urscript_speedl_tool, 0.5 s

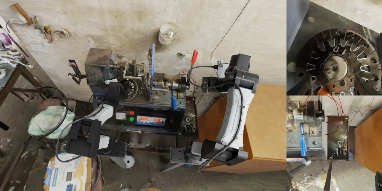R 343 632 396, 4 89 45, 100 0 -8, 98. L -116 847 505, 16 60 78, 92 -38 11, 49. Camera 1266, 2 88 48, 100 -2 0

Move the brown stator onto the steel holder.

speedl(in_tool([0.000, 0.000, 0.000, 0.00, 0.00, 0.00]), a=5) # right
rq_move(0) # right
speedl(in_tool([0.000, 0.001, 0.009, 0.00, 0.00, 0.00]), a=5) # left
rq_move(132) # left
